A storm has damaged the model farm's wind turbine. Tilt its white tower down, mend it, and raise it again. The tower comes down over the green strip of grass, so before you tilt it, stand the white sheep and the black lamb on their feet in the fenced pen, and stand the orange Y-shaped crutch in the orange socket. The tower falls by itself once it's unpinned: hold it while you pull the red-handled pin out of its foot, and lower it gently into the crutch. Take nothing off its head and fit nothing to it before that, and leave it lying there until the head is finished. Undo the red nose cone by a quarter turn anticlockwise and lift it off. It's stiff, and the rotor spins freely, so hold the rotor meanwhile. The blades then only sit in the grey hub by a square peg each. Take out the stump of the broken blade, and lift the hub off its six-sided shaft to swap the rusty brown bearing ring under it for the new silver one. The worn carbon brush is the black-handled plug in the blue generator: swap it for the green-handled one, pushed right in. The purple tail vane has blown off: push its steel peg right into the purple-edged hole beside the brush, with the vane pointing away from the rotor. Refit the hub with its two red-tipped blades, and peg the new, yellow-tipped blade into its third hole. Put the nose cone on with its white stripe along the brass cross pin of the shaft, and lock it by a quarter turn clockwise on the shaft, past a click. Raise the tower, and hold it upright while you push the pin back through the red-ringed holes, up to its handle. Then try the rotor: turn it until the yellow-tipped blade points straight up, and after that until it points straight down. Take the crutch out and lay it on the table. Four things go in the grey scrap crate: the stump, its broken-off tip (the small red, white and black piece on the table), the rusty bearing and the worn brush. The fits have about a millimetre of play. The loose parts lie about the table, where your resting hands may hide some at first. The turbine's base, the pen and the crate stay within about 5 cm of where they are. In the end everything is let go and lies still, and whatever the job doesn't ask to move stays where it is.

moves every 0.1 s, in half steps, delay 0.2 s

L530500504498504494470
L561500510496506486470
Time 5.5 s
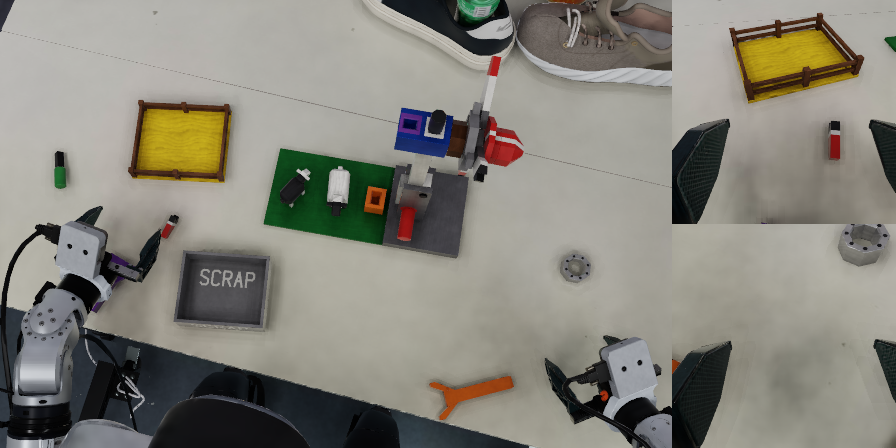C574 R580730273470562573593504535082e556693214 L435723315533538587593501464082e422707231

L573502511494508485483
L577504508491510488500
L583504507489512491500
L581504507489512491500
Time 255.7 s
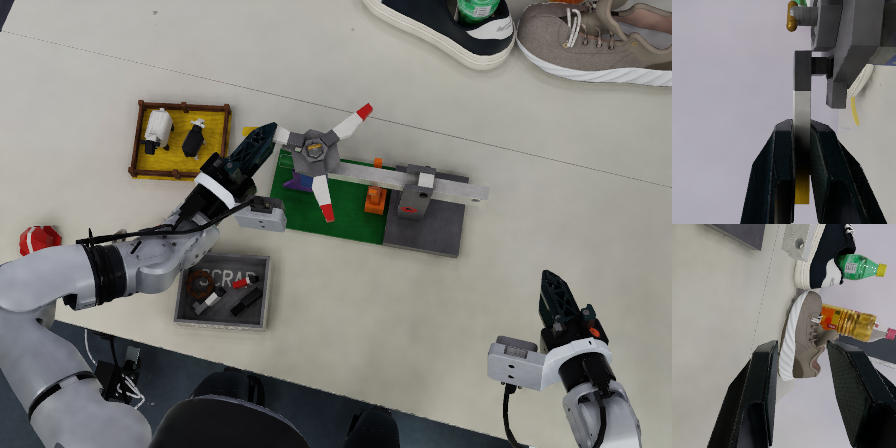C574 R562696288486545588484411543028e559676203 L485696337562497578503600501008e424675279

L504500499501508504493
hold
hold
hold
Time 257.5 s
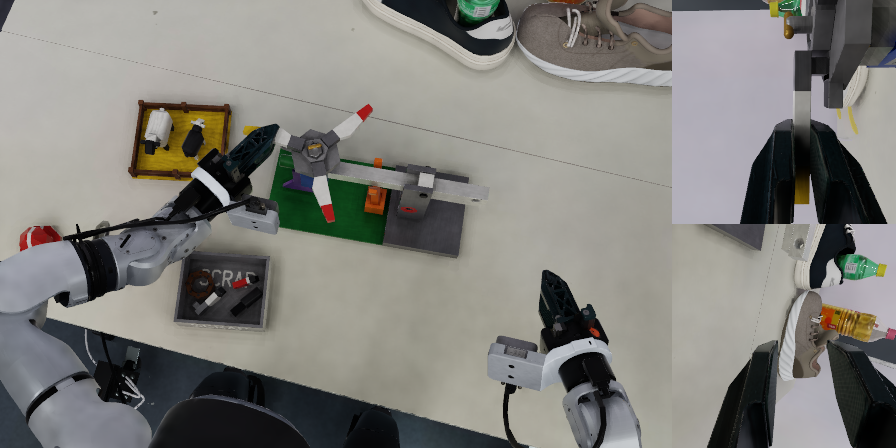C574 R562696288486545588484411543028e559676203 L486696336568500574498600501008e423673278

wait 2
L499498502501496498493
L497498505
L497500505
L499504502
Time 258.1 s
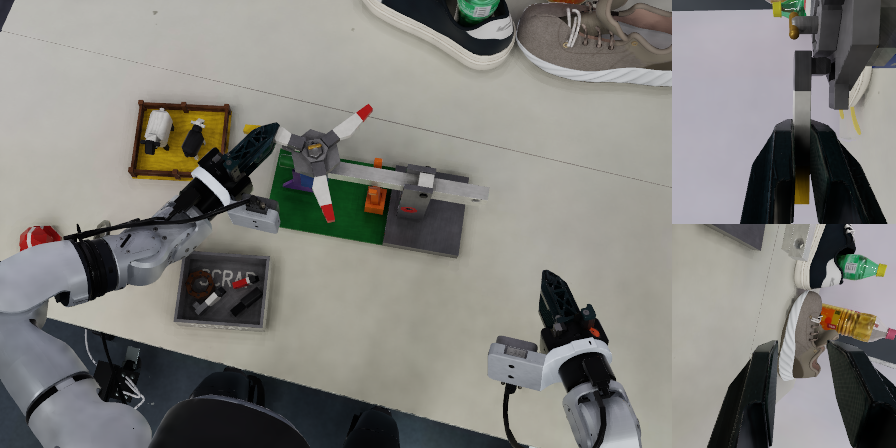C574 R562696288486545588484411543028e559676203 L486695337567499574499600502008e423673278

L498508501
L500512500
L500516500
L500518500
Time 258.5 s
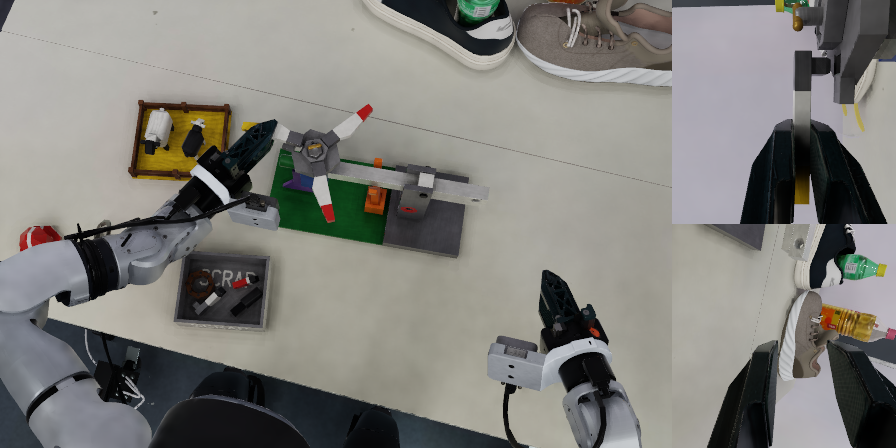C574 R562696288486545588484411543028e559676203 L485695337567498575499600503008e423673278

L498520499497498503493
L498526499495498503493
L499528498495500503493
L499532496491500506493
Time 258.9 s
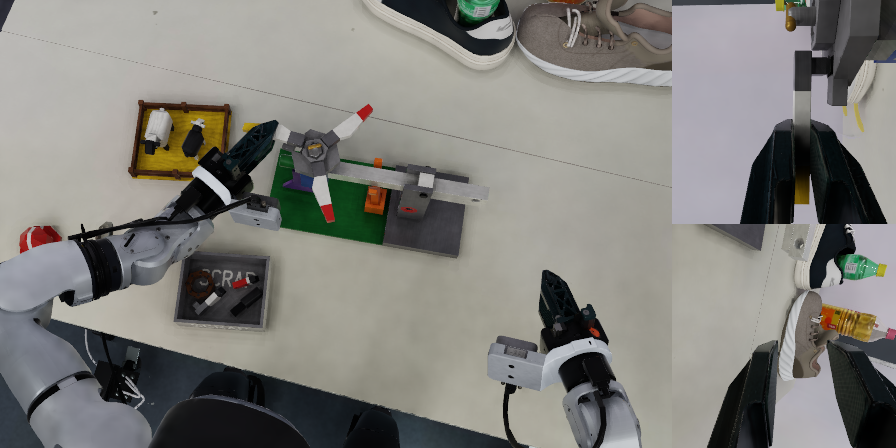C574 R562696288486545588484411543028e559676203 L485696338566497575500600504008e424674279

L497538495488500508493
L495540495488500508493
L493544496486498508493
L494550493484500509493
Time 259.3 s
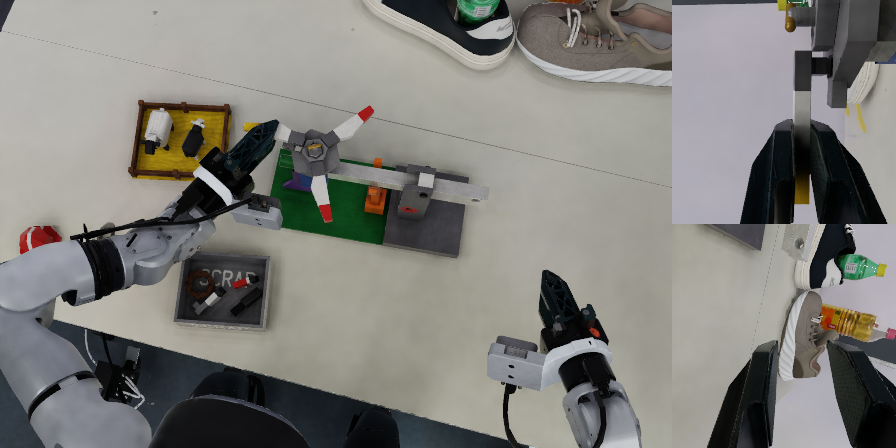C574 R562696288486545588484411543028e559676203 L485696338566496575501600505008e424675279

L494552493481500507493
L492556494479500508493
L490562492477498508493
L490564492475498507493
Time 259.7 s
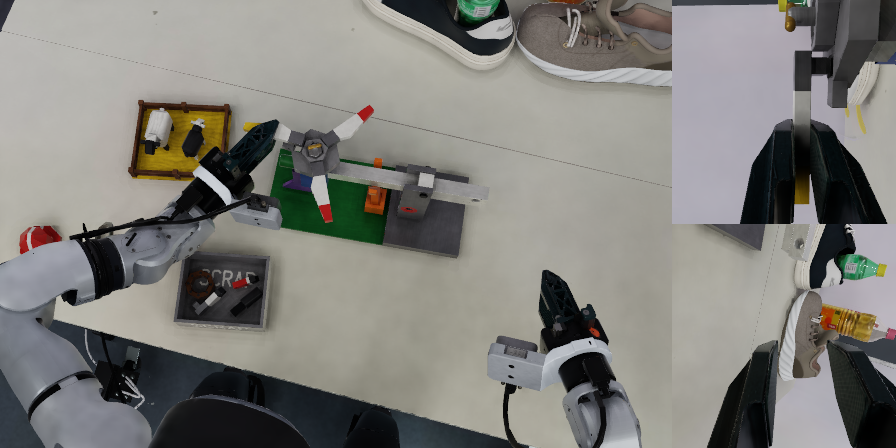C574 R562696288486545588484411543028e559676203 L485696338567495575502600504008e424675279

L500500500500500500493
L500500500500500500493
L499506498
L498508499
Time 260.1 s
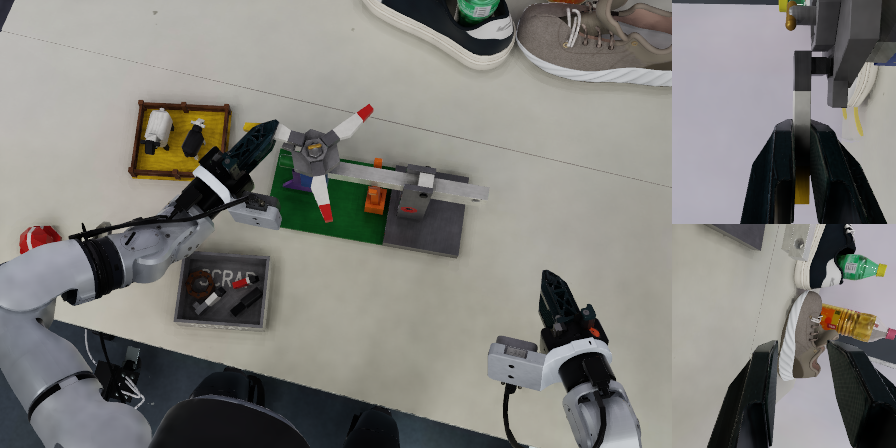C574 R562696288486545588484411543028e559676203 L485696338567495574504600503008e424675279

L498508499
L498508499
L498510499
L498510501
L498508501
L498508501
L501502496497504505493
L500498494496508509493
L501496496496506509493
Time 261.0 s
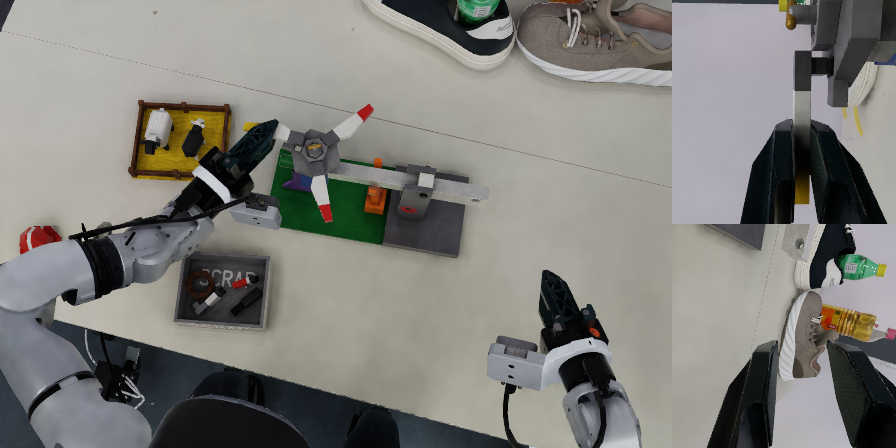C574 R562696288486545588484411543028e559676203 L485696338567495574504600503008e424675279

L501500496497504505493
L503500497
L503500497
hold
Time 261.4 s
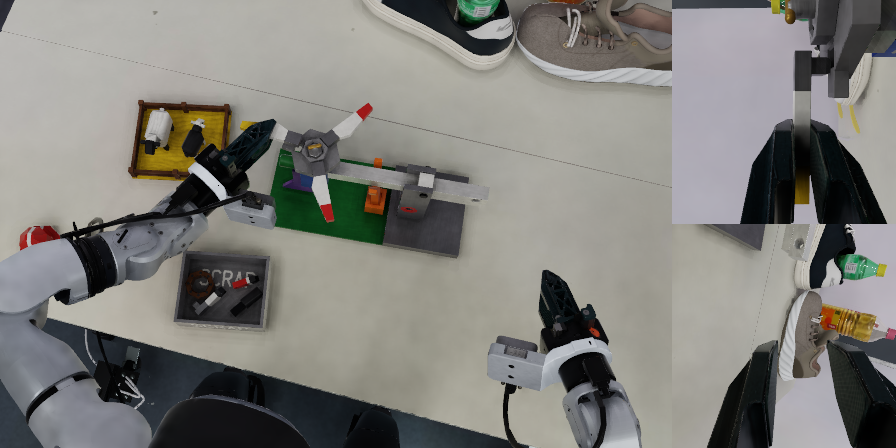C574 R562696288486545588484411543028e559676203 L485696338568500573499600501008e423673278

L503500497
hold
hold
hold
hold
